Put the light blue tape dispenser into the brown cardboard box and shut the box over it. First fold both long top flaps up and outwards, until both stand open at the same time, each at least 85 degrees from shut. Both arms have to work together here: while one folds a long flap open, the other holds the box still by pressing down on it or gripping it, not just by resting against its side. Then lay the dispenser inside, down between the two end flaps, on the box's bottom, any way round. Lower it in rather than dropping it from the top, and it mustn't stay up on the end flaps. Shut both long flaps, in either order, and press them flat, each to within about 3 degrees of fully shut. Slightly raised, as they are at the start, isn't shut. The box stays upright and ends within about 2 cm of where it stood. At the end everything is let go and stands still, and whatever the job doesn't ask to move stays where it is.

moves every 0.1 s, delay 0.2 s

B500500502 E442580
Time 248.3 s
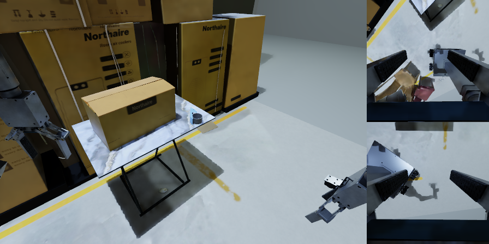C536 R604639320497598521581490558093e644614280 L400603340498600502600502502092e366573309 E499538

R500499502 L498500500 E442580
R500499502 L498500500 E480533
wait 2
R500495501 L499495499
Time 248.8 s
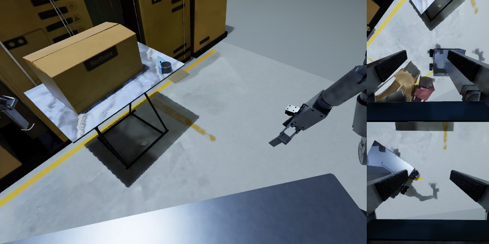C552 R584634337493598520567490573093e631609306 L381599315498600502598502522092e353569278 E489551

R500490501 L500490500
R500479501 L500480500e491473496
R499469501e500472523 L500470500e490463495
R499476501e508473517 L499475500
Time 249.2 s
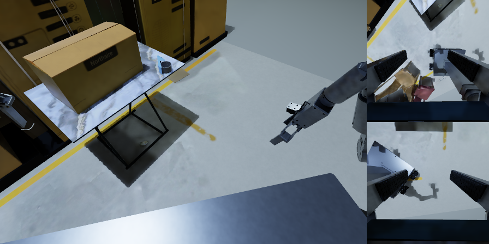C552 R585631337493598521568489573093e631607309 L381596315497600501598502521092e353566279 E489552

R501485501 L500485500
R500493501 L500494500
Le496495497
Le496496497
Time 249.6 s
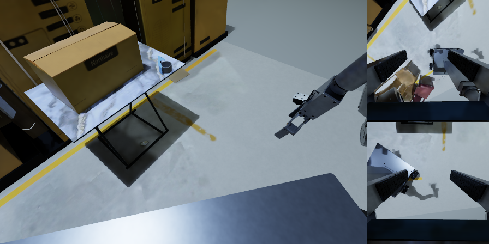C552 R585622337493598521568489573093e631599315 L381587315498600502598502522092e352556278 E489552

hold
hold
B505498504
B509497507
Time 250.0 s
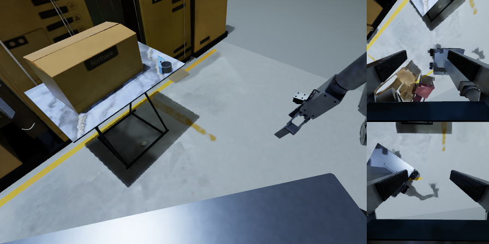C552 R585622337493598521568489573093e630599316 L381587315497600501598502522092e351555278 E489552

B514496510
B517495511
B518494512
B518494512
B518494513
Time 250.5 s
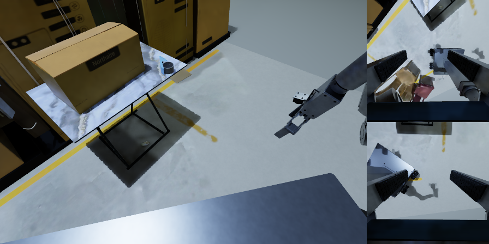C552 R585622337493598521568489573093e630599315 L381587315497600501598502522092e351555278 E489552

B518494513
B518494513
B519494513
B519494513
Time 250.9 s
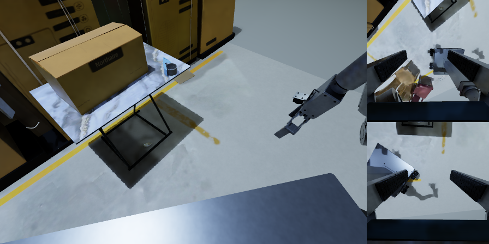C552 R585622337493598521568489573093e630599315 L381587315497600501598502522092e351555278 E489552

B519494513
B518494513
B518494513
B518494512
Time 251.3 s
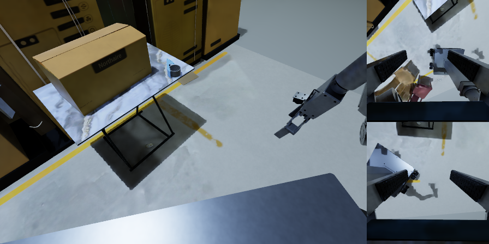C552 R585622337493598521568489573093e630599315 L381587315497600501598503522092e351555278 E489552

B518494512
B518494513
B518494513
B518494513
